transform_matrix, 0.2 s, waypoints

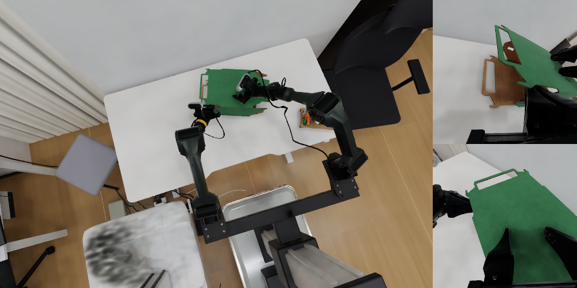R 499 -6 133, 50 49 -71, 70 -72 0, 69. L 476 142 97, 69 -60 -41, -41 -79 46, 0. Camera 42 257 1255, 20 -6 -98, -29 -96 0
right matrix: 0.508 0.699 0.503 0.499 0.493 -0.716 0.495 -0.006 0.706 -0.003 -0.708 0.133; gripper: 0.069
left matrix: 0.595 -0.412 0.690 0.476 0.151 -0.786 -0.600 0.142 0.789 0.461 -0.406 0.097; gripper: 0.000

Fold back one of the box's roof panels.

right matrix: 0.519 0.699 0.492 0.494 0.501 -0.715 0.487 -0.008 0.692 -0.006 -0.722 0.125; gripper: 0.070
left matrix: 0.596 -0.397 0.698 0.482 0.159 -0.794 -0.587 0.146 0.787 0.461 -0.410 0.114
